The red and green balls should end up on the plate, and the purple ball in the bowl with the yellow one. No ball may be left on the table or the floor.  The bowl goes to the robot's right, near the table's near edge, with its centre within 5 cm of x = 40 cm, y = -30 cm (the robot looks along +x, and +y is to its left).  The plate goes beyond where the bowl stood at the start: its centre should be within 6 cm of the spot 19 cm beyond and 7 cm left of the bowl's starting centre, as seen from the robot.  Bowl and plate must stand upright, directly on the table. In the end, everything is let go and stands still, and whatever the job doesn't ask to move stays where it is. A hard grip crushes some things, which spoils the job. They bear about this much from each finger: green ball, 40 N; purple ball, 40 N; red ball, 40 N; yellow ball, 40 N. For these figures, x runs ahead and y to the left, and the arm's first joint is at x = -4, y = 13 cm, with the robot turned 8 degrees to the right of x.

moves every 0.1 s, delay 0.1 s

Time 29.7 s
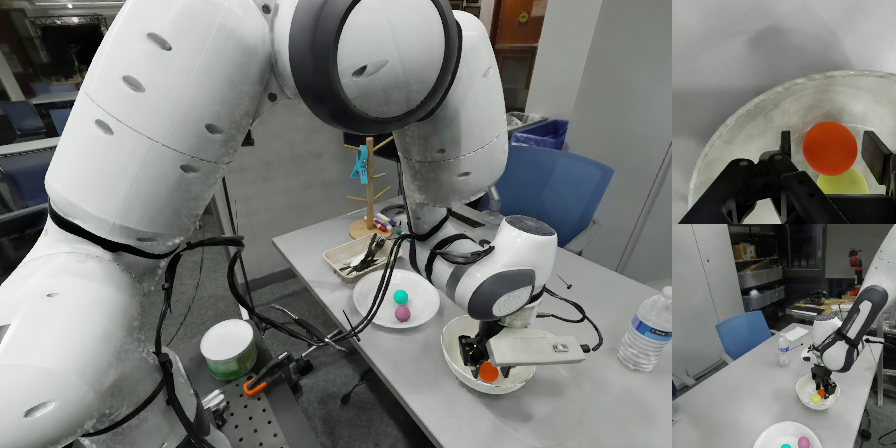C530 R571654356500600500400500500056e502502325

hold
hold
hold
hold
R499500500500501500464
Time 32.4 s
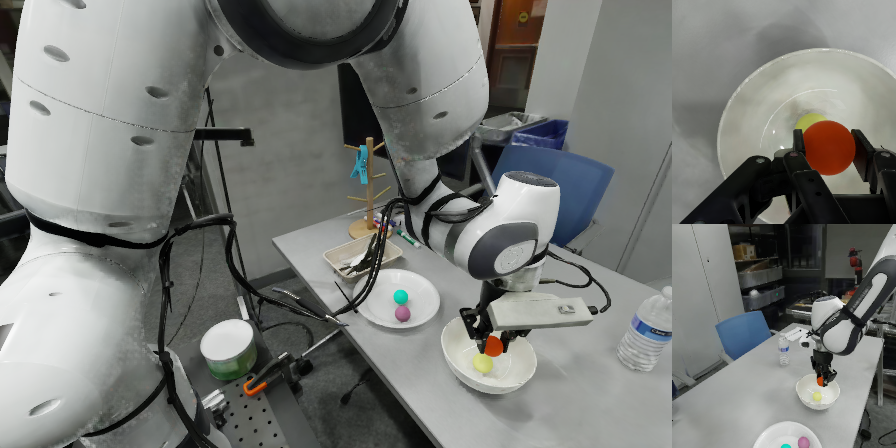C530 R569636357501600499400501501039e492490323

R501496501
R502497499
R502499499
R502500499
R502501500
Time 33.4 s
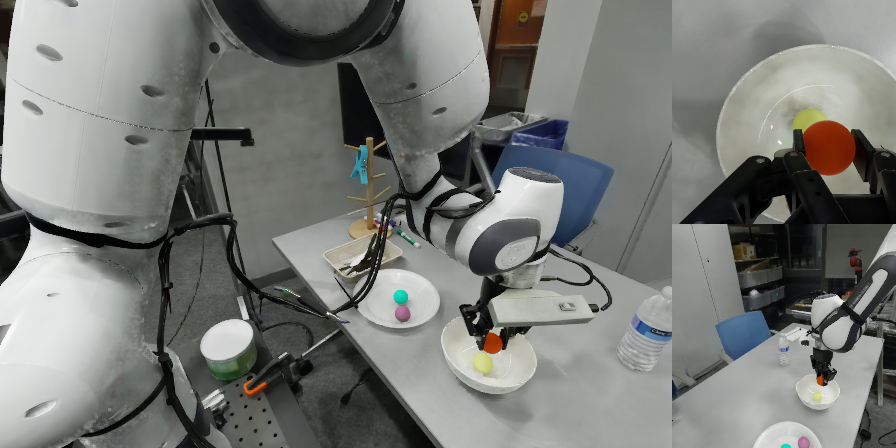C530 R569635357500600500400500501039e491490322

R500502500
R500502500
R493499513
R486496526
R481493536499499500490
R477494542
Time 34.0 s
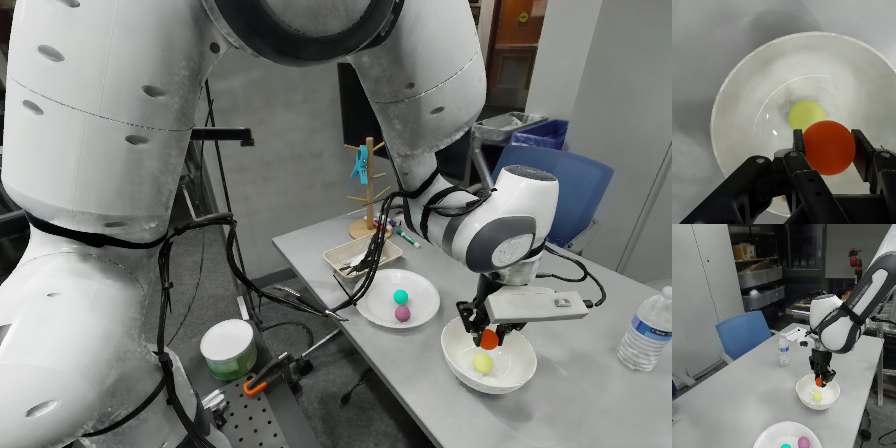C530 R567635363499600501400499498039e491490324

R475494544
R475494542
R476495540
R477495538499502499490
R478496537
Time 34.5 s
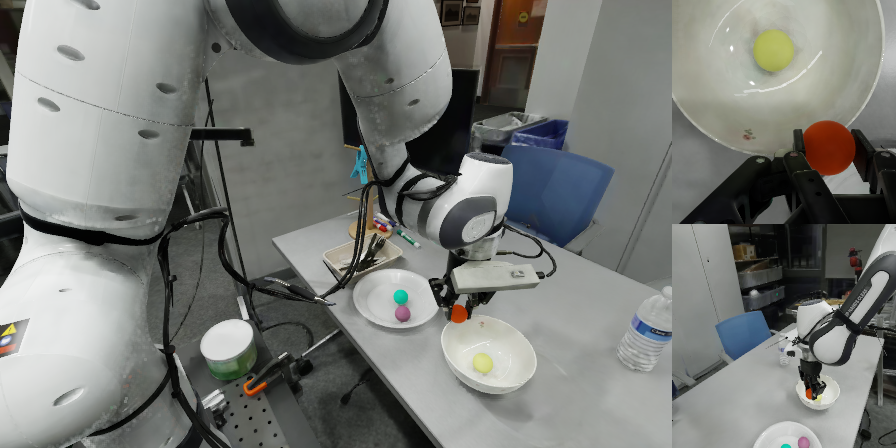C530 R558634380498600501400499497039e488490330

R478496538
R478497539498502498490
R479499540498502498490
R479500540498501498490
R480502540497501498490
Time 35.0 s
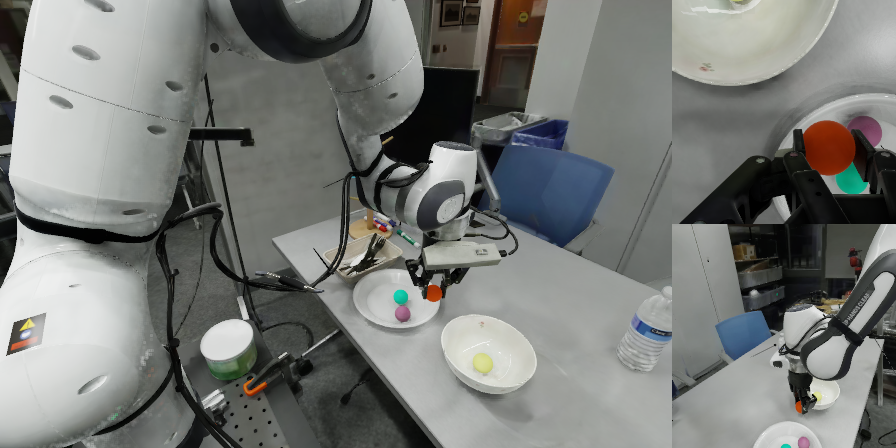C530 R548633396498600502400498496039e485490336

R481503540497501498490
R482504540497502498490
R482505541498502498490
R483505541498502498490
R483510540498501498490
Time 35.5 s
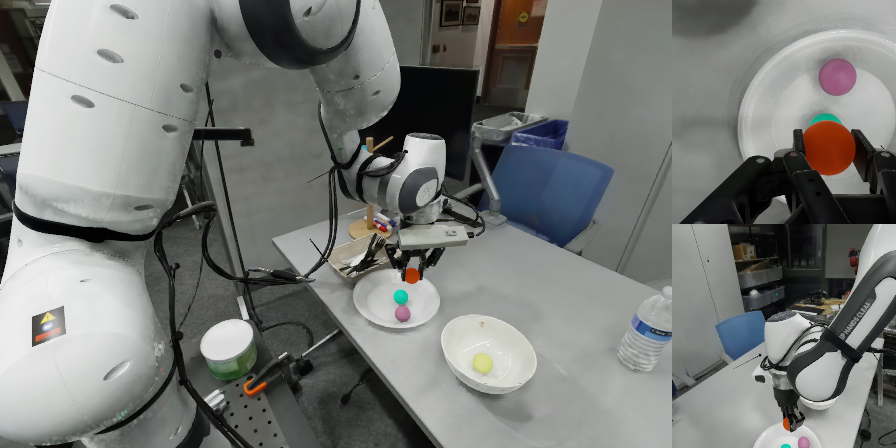C530 R539633412498600502400498495039e483492342

R484515540498501498490
R485519538498501498490
R489530531498501497490
R494536523497501497490
R498539516498502497490
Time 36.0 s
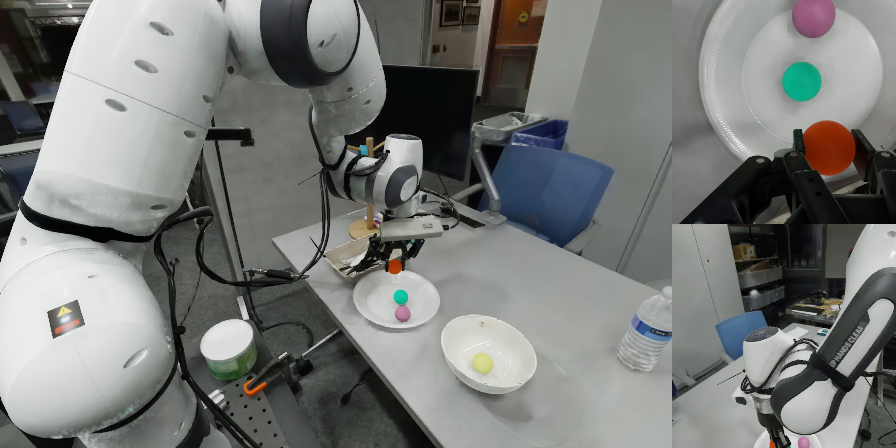C530 R531639425497600501400497493039e483498349

R502536513499502497490
R506526509499502496490
R508521506499502495490
R509518505500502495490
R508517504500502495490
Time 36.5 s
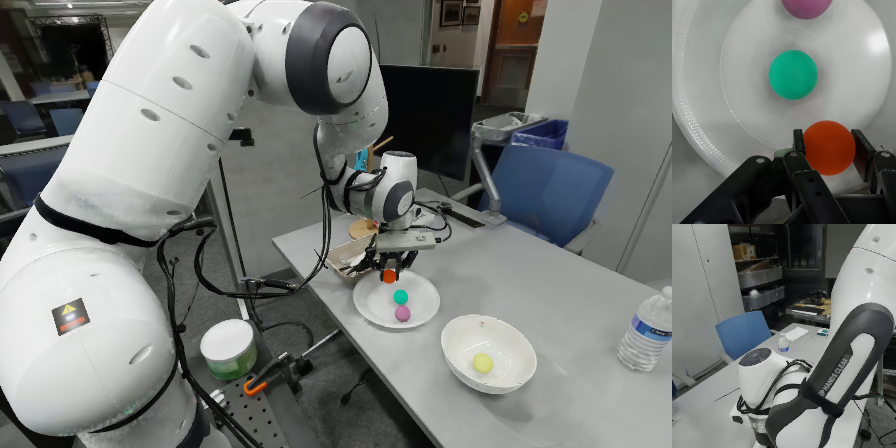C530 R530648427495600500400495494039e486504354

R507517503500502495490
R507516503499502495490
R507515503499501495490
R507512503500501495490
R507512503500501495490
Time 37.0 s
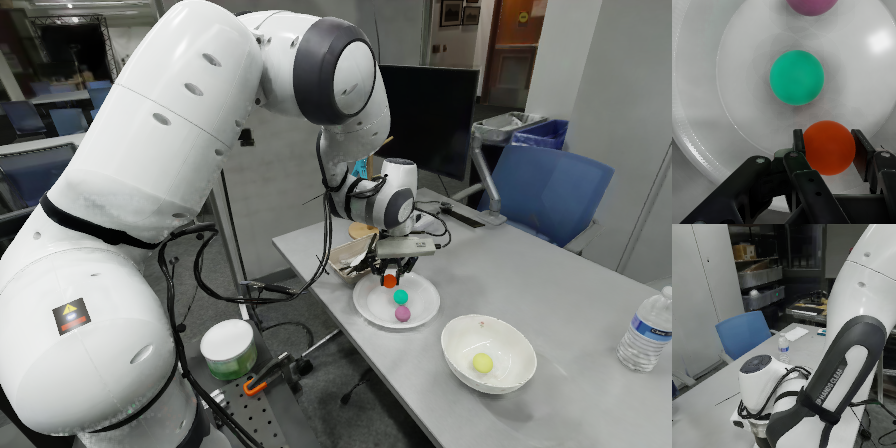C530 R530653427495600500400495494039e487507355

R507513502500502495490
R506511502500501495518
R506508502499501495518
R506506502499501495518
R506504502499502495509
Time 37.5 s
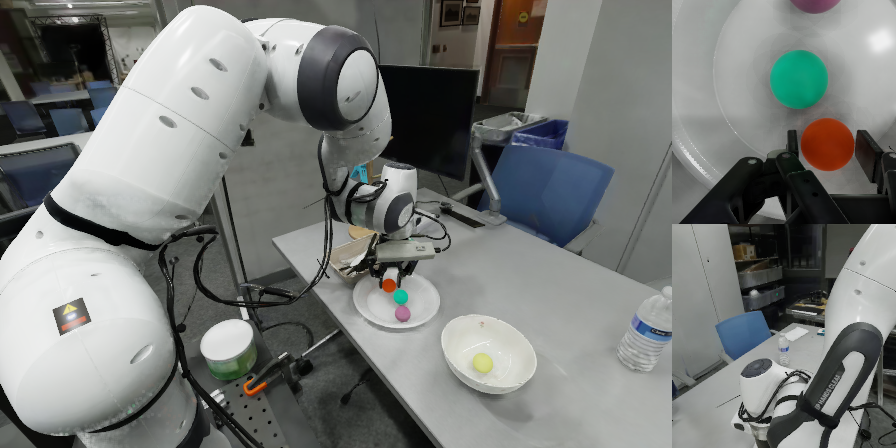C530 R531655428495600500400495494056e488509356

R506504501499502495500
R506504501499502495500
R504504501500501496500
R502503501500501497500
R501502500
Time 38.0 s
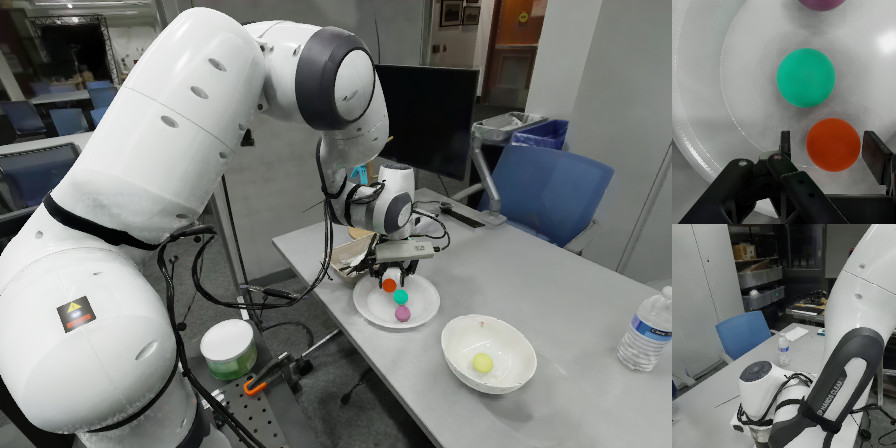C530 R532656428499600500400499495056e487509357

hold
hold
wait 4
R500485498
R500470497
R501459482
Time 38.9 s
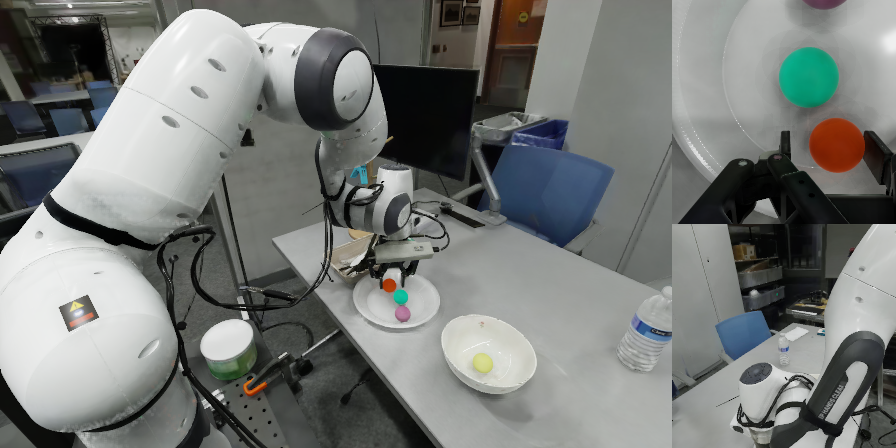C530 R533655429501600500400501495056e486508356

R501452465
R499461448
R497473442498499503500
R494483445499498503500
R492490461500497503500
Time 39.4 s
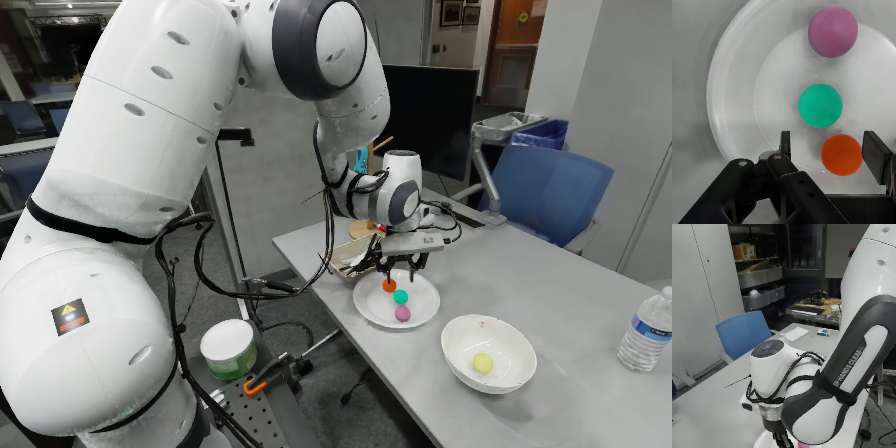C530 R537644416502600499400502498056e485499350

R491492469501497502500
R492493475501497502500
R492493478501497502500
R494493480501497502500
R495492482501497501500
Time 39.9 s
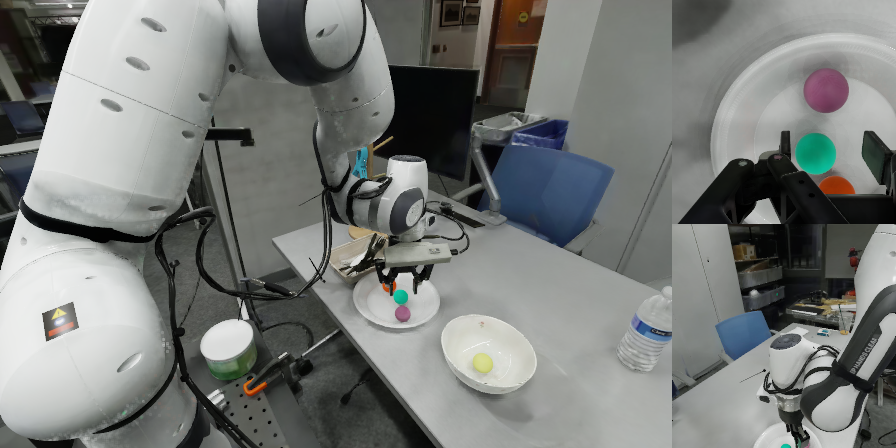C530 R536644407501600499400501498056e484495345

R496492485501497501500
R496492486501497501500
R496493486501497501500
R497493486501497501500
R497493487501497501500
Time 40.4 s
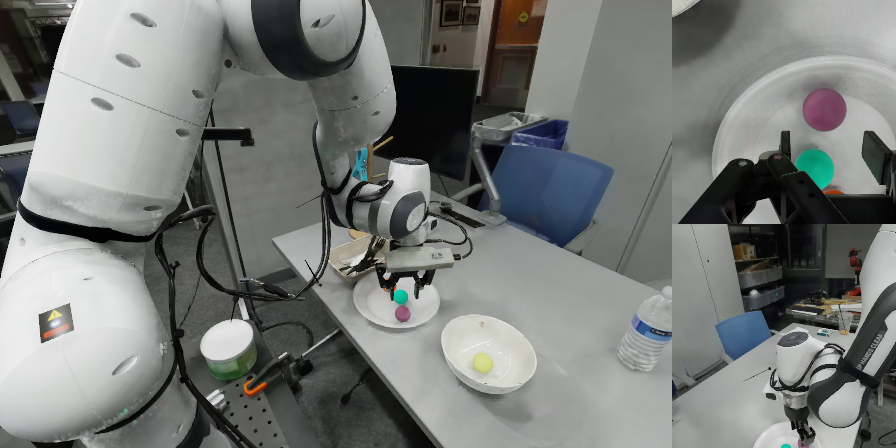C530 R536644403501600499400501498056e484494344

R497493490501497501500
R496492493501497501500
R496492495501497501500
R496493496501497501500
R496493496501497501500
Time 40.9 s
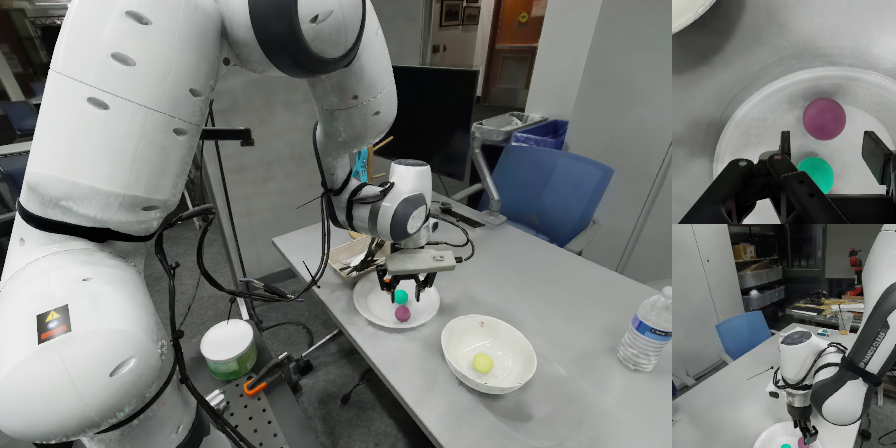C530 R536644401501600499400501498056e484493343

R496493496501497501500
R496494497501497501500
R497495499
R497497500
R498499501
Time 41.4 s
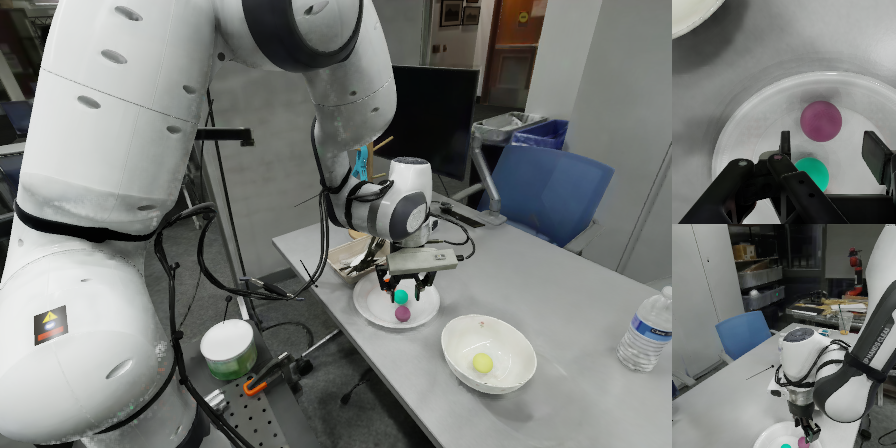C530 R535642400501600499400501494056e484492341

hold
hold
hold
hold
hold
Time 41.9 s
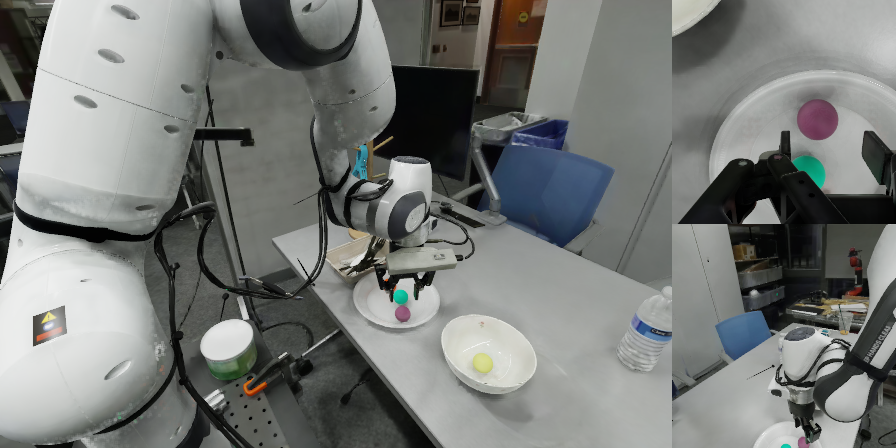C530 R535642400500600500400500495056e484493341

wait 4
R502512502
R503521504
R504528505
R506530507
R507525507
R507521505
R507517503
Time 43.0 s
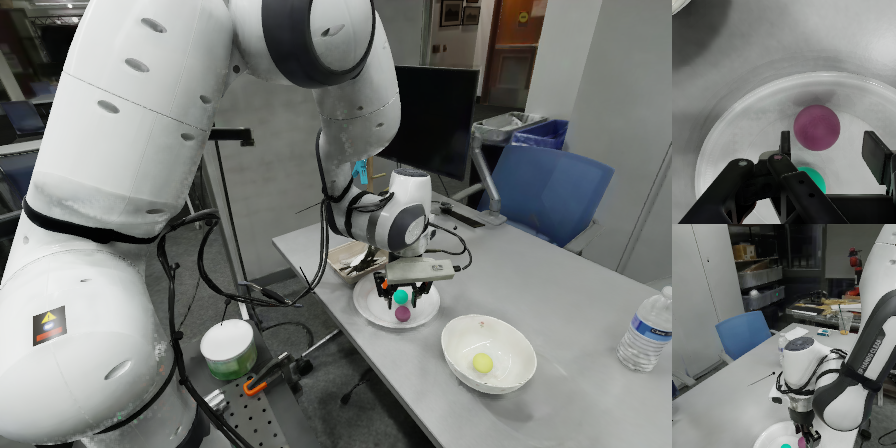C530 R534650401498600500400498495056e487496344

R506515501
R505515500
R505515500
R504515500
R505513500
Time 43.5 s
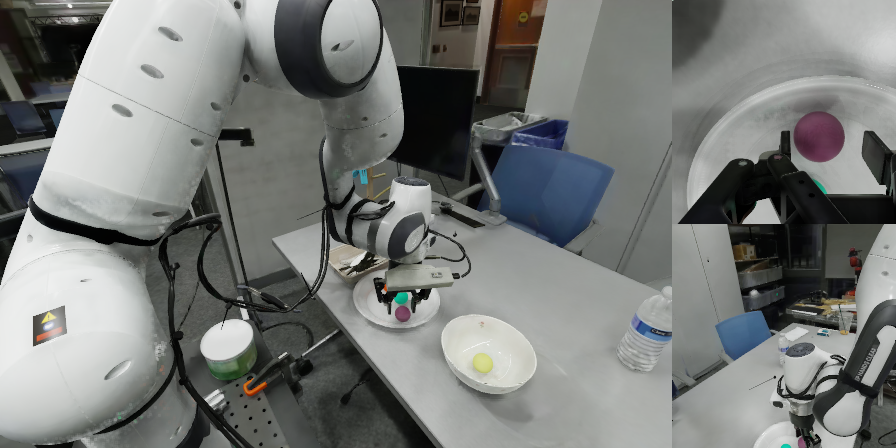C530 R534654401498600501400498495056e489499345

R505510501
R506507502
R506506502
R506505502
R505505502
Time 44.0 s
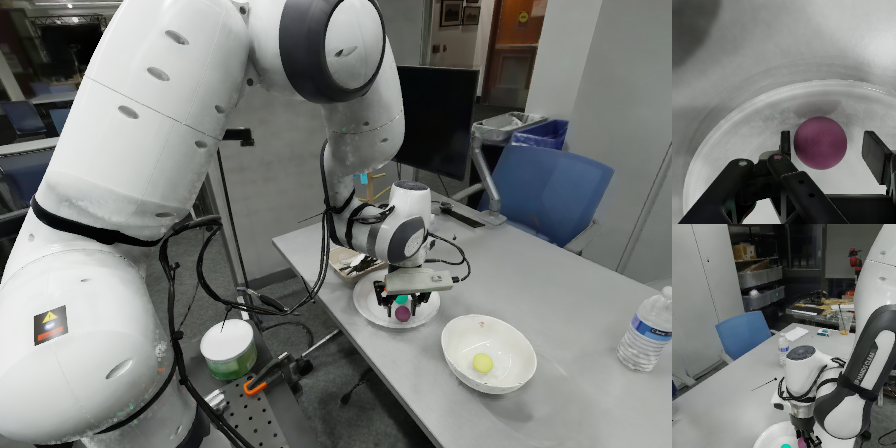C530 R534655400499600500400499495056e489500346

R503504501
R502502501
hold
hold
hold
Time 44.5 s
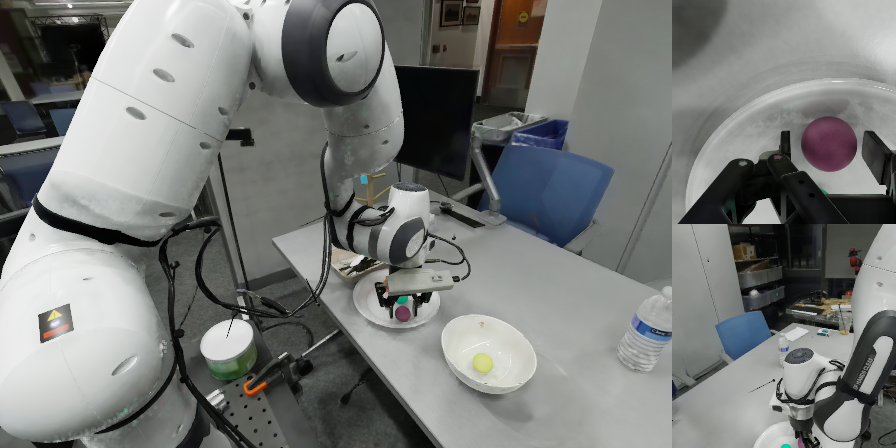C530 R535656401500600500400500494056e489501347

hold
R499499499500501500464
R499499499500500500463
R499499499500500500468
R499499499500500500478
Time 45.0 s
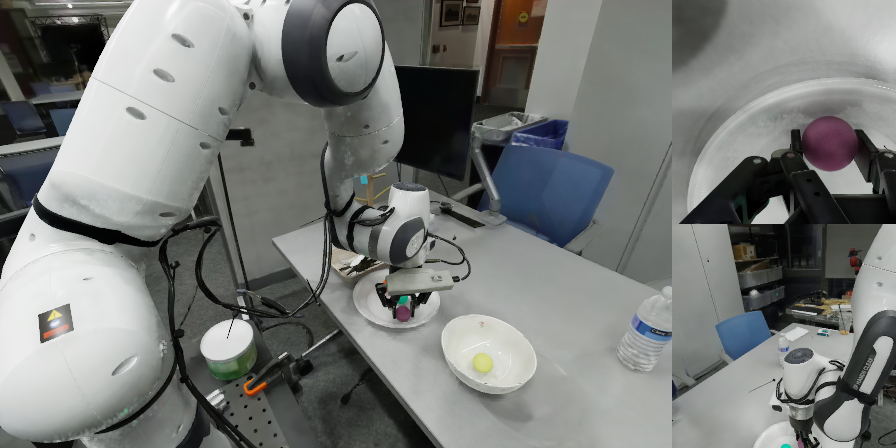C530 R535656401500600499400500495038e489501347

R499499499500500500482
R499499499500500500482
R499499499500500500482
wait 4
R500479498
R502458496
R502439494
R501426491
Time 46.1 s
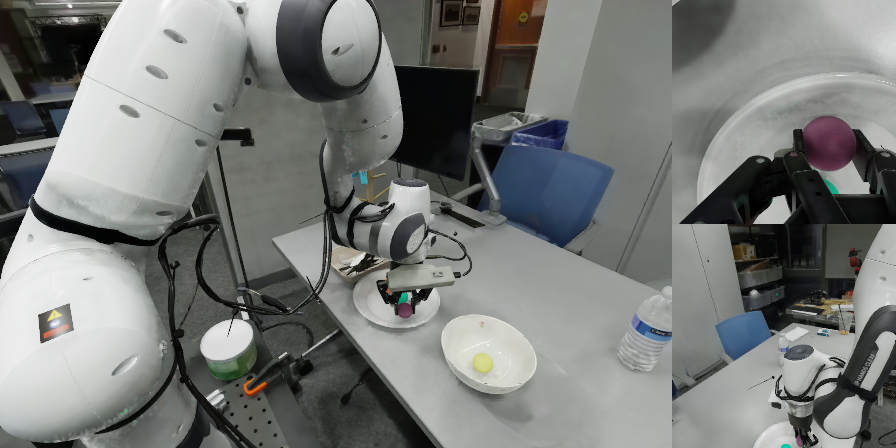C530 R537650402502600500400502495038e487497345

R497442491
R493463491500500503490
R490484492500499504490
R490497494500499505490
R491500496500498505490
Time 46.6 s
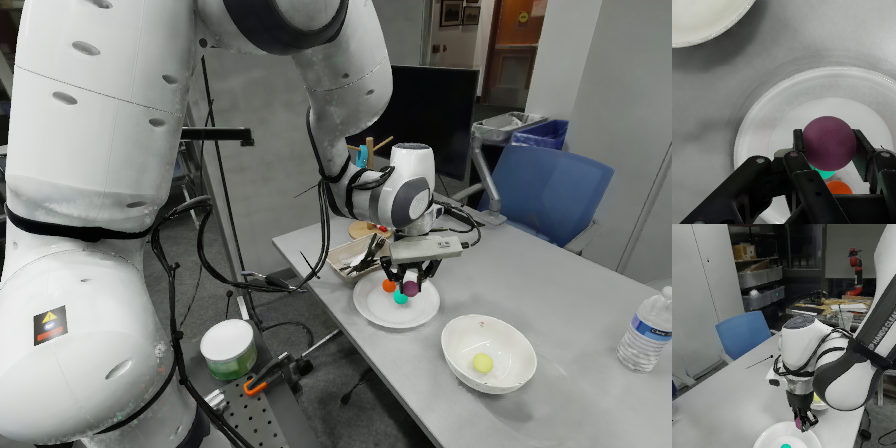C530 R538636400503600500400503497038e481488339

R493499498500498504490
R496498499500498503490
R498498500
R500497501
R501497501
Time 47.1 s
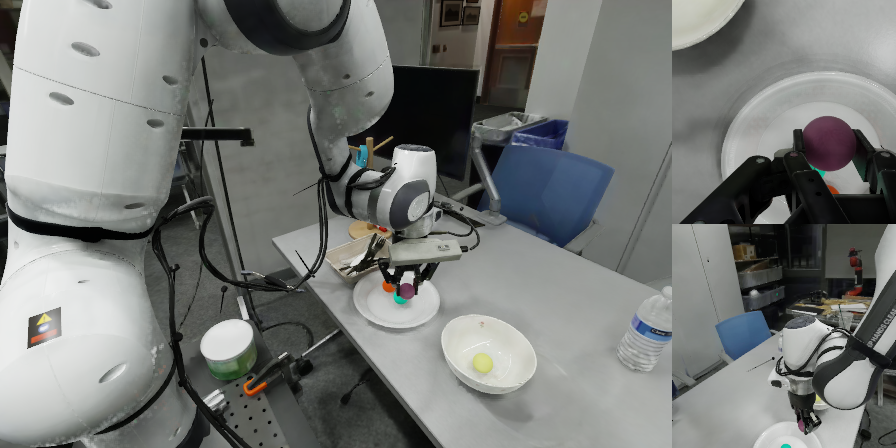C530 R536636399500600500400500495038e481488338

R501498501
R502499501
hold
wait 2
R513498492500506500490
R524494483500512500490
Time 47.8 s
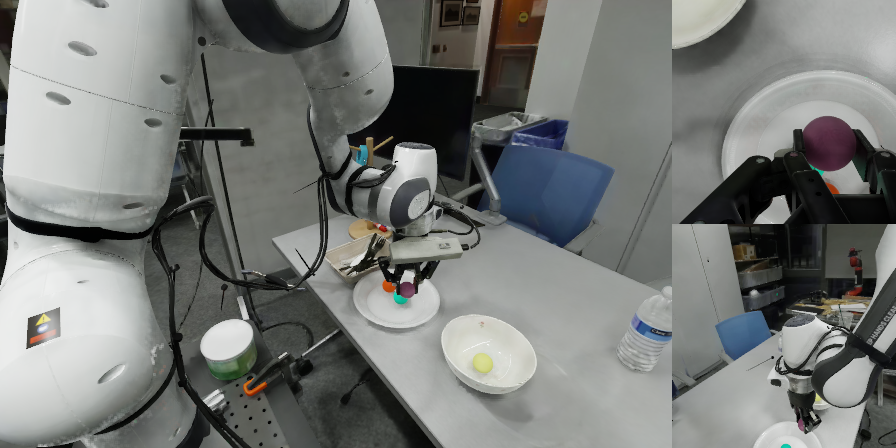C530 R537635399500600500400500495038e481488337

R531493478500515500490
R537494474500517499490
R538496473499519499490
R534498475499518499490
R535499475499519499490
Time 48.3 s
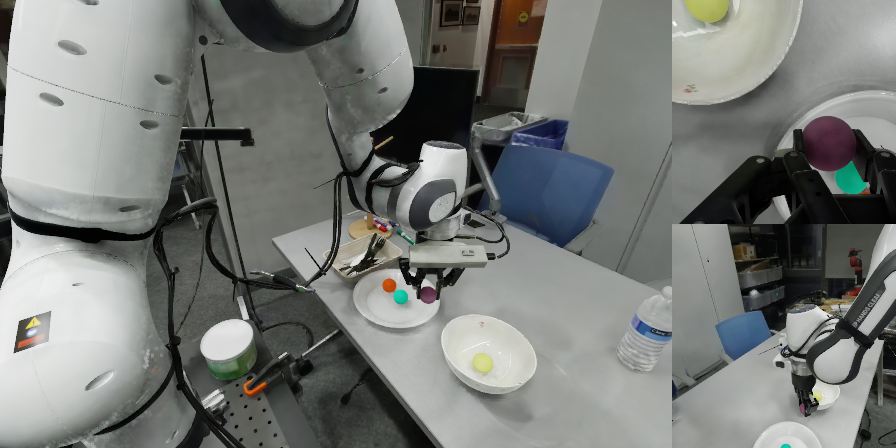C530 R549632389499600500401499514038e484488334

R536501475499520500490
R535503477499519500490
R538506477499520500490
R539509476499520500490
R537510478499519500490
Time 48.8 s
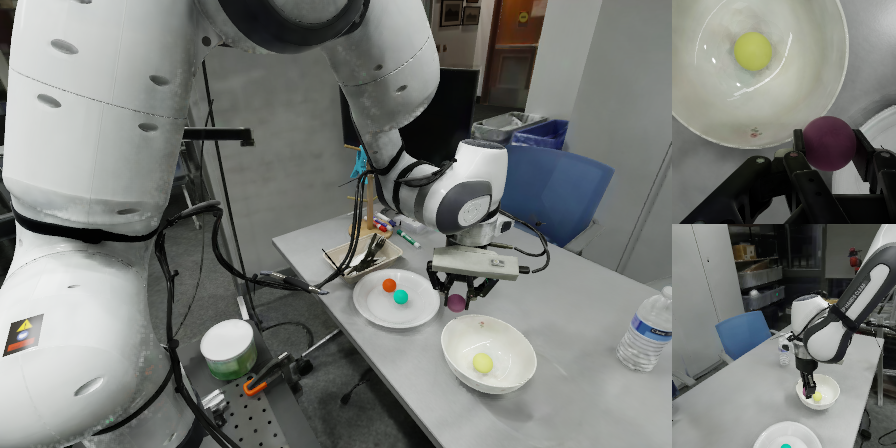C530 R562630379499600501406499535038e487489331

R537518479499521500490
R537525479499523499490
R528524485499519499490
R523532489499518499490
R518536494499517499490
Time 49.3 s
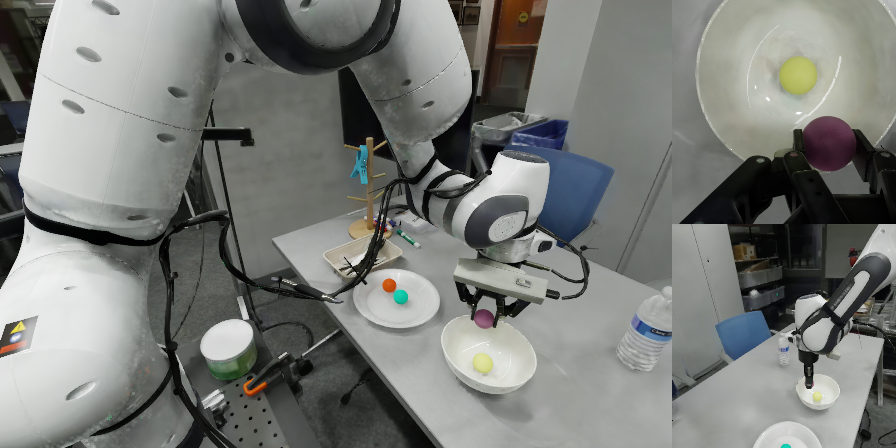C530 R572635371499600501416499554038e492494331

R517538496499517499490
R516534497499514498490
R514531499499510497490
R512528500499507497490
R510525501499505497490
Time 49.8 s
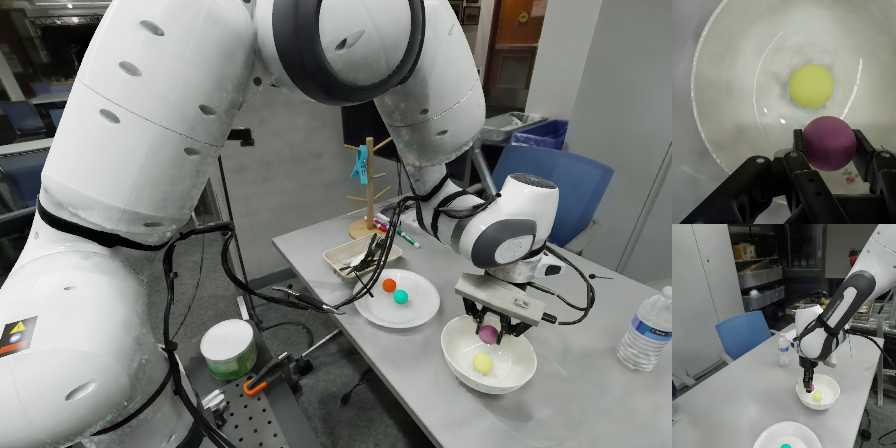C530 R574644370497600500424497565038e497500333

R509523501499504497490
R508521501499503497490
R508520500499503497490
R507516500499503497490
R507516500499503497490
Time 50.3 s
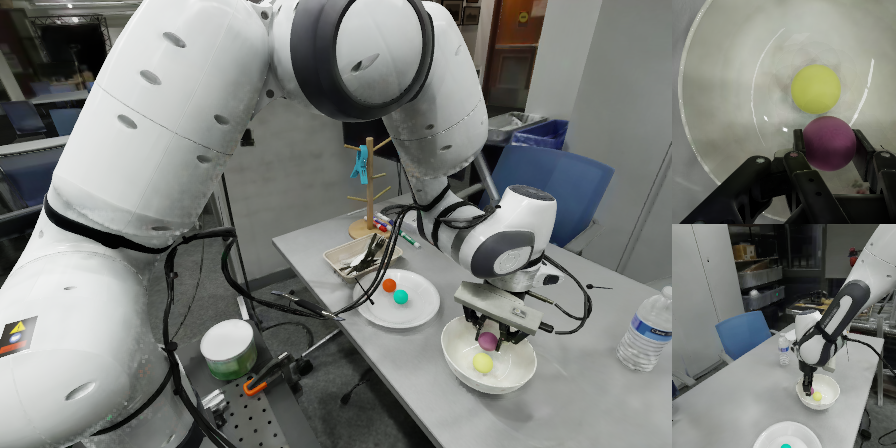C530 R575648370497600500424497565038e499503334

R507517500499503497490
R507515500499503497490
R507514500499503497514
R507512500499503497514
R507510500499503497514
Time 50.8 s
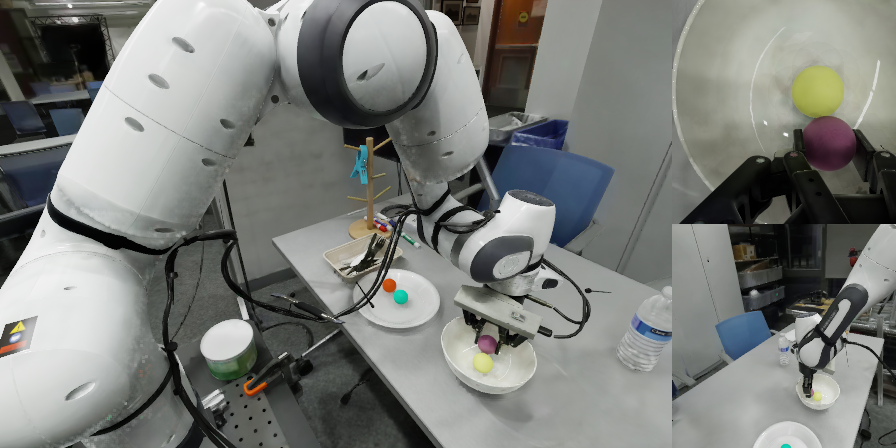C530 R575650370497600500424497565046e500504334

R507509500500503497505
R506509500499503497500
R505509500499503497500
R503507500
R502504500
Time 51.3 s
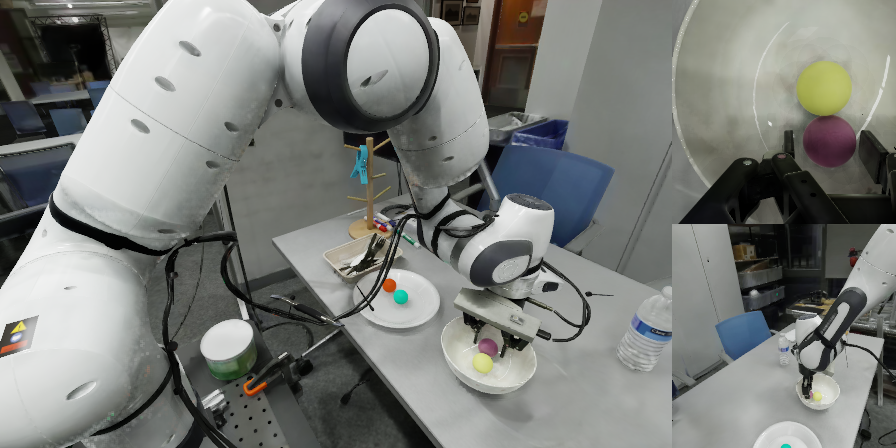C530 R576652370499600500426499567052e500505335

hold
hold
R500498499
R500498499
R499498499
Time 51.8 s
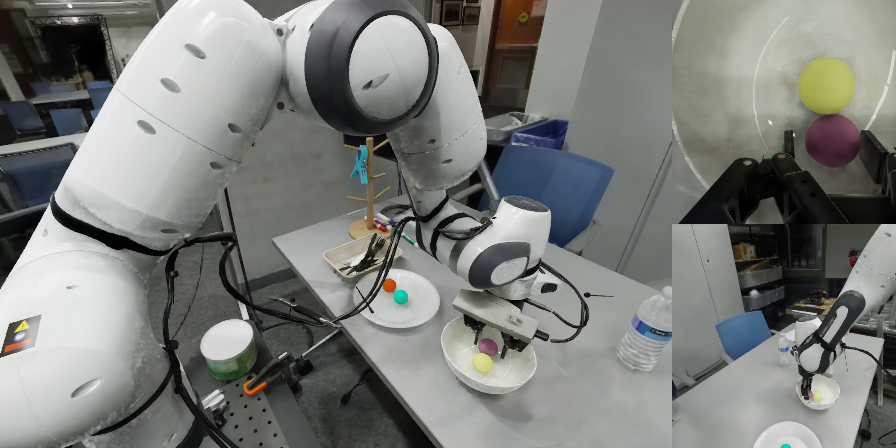C530 R577653370500600500426500568052e500506336

R499498499
R499499499
R499499499
R499499499
R499499499
R499499499
R499499499
R499499499
R499499499
R499499499
R499499499
R498485500500501500500
R498470500499503500500
R496463502496509499500
R493461503494515498500
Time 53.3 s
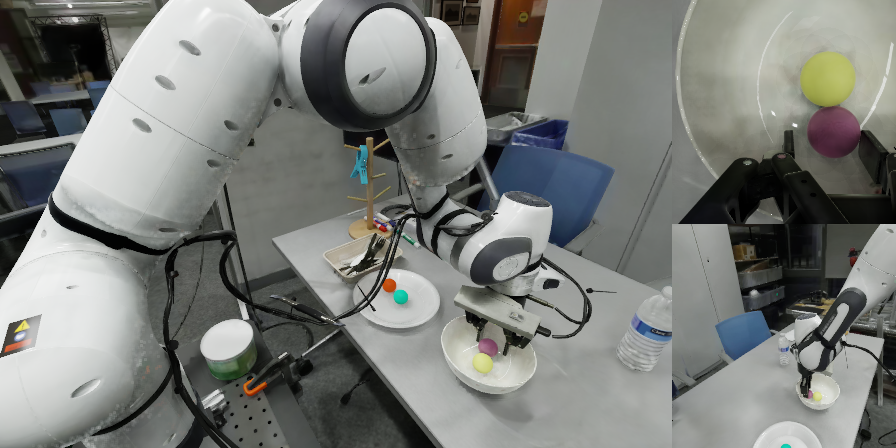C530 R578648370501600499429502570052e498504337

R489466506492519497500
R486472508491521497500
R485479510491522497500
R485483511491523497500
R486487513491523497500
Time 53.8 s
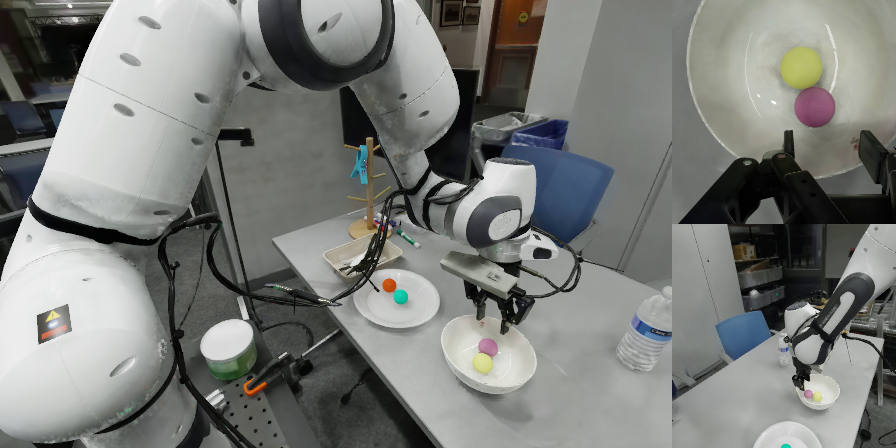C530 R576637374505599488450513586052e490498342

R487489515490523497500
R488493517491521497500
R491496518491519497500
R493500516493516498500
R497503513493513498500
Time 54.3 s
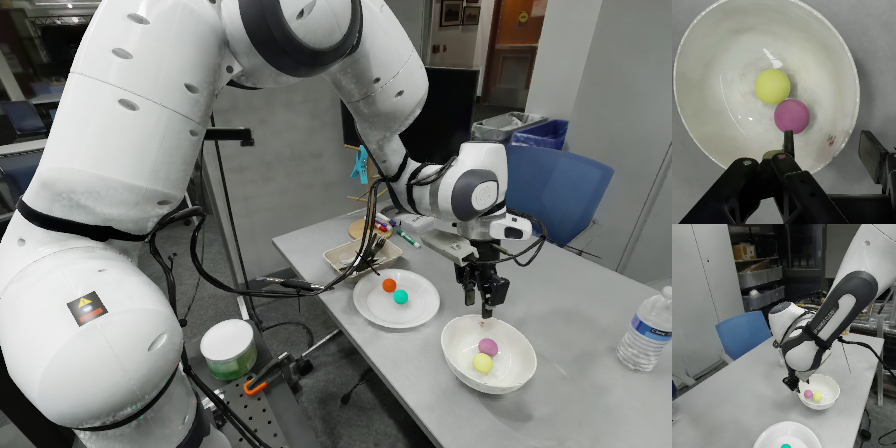C530 R570633380504597477476523594052e484498349

R499506511494510499500
R500507509495508499500
R500507510495507499500
R499507510495507499500
R499507510495507499500
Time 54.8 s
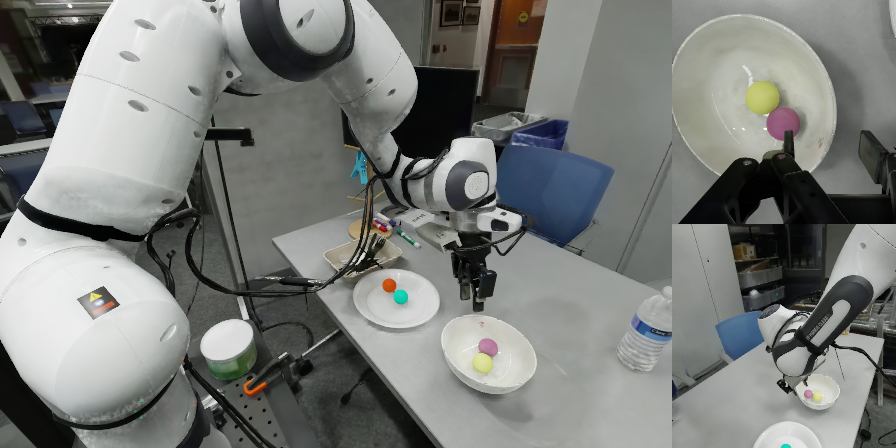C530 R568633384503596472488528595052e482500353

R500506508496505500500
R501506506497502500500
R502506503
R502506502
R501506502
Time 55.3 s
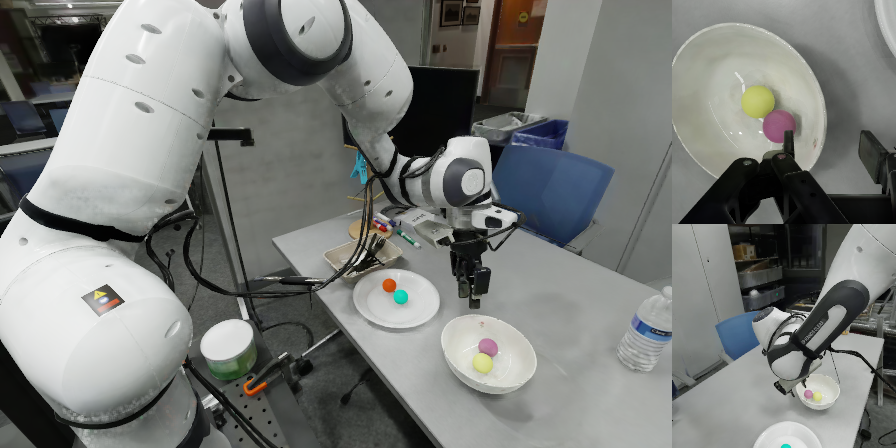C530 R568633385503595470492530595052e482501355

R501506503
R501505503
R501504502
R501502501
hold
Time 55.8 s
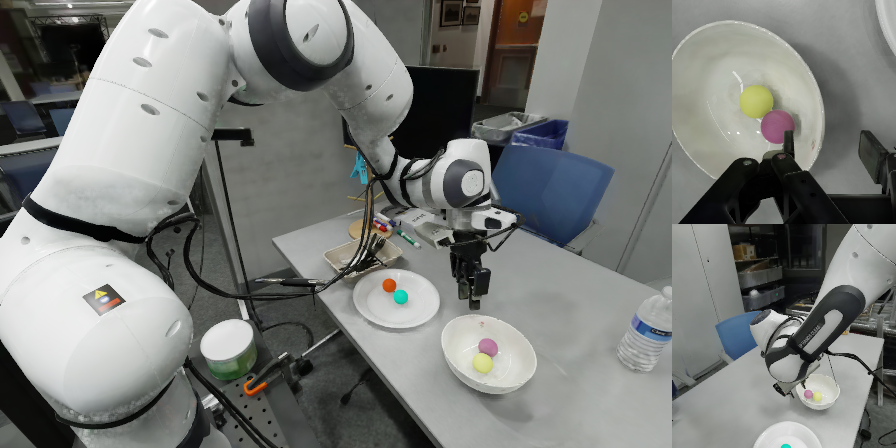C530 R568635386503595469492532595052e482503356

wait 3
R498499500
R498499500
R498499500
R498499500
R498499500
R499514497
R500526494
R501527494
R503531494
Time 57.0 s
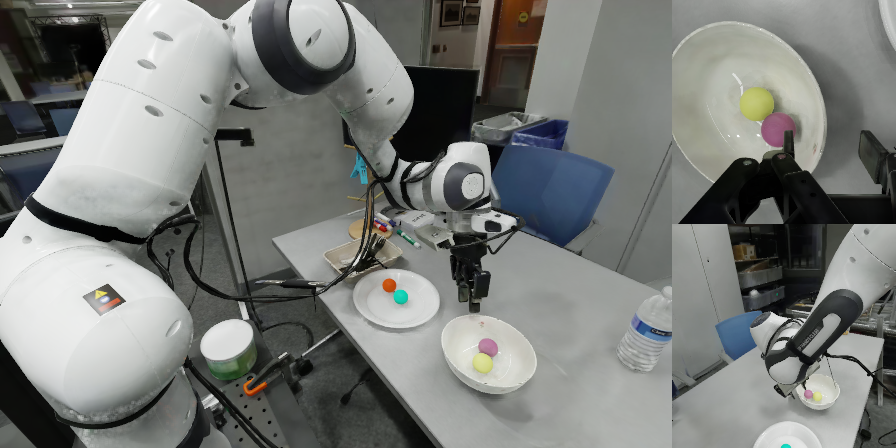C530 R568638384502595467492533594052e483505357

R505531494
R506523497
R505518498
R505514500
R504510502503500500460
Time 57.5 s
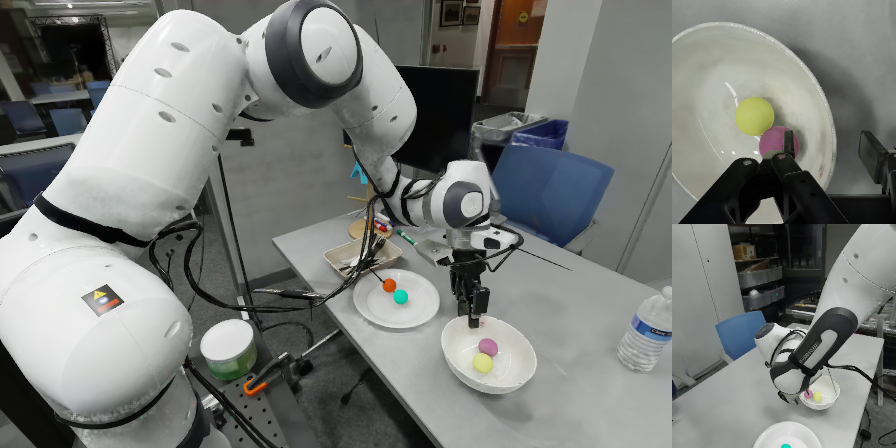C530 R568645382502594466492534594052e485508358

R504508503503500500460
R504507504503499500460
R504507504503499499463
R504507504503499499473
R504507504503499499483
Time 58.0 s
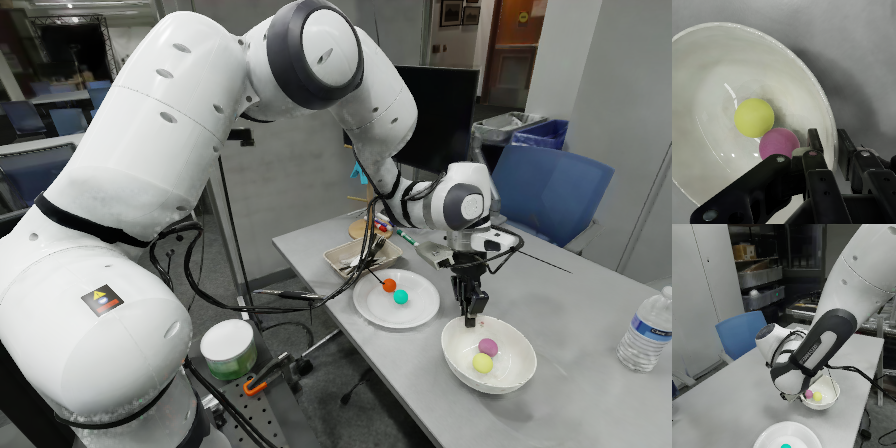C530 R568645382502594467493533594006e485508358

R503506502502499500494
R502504501502499500495
R501503501501499501495
R501503501501499501495
R500503500
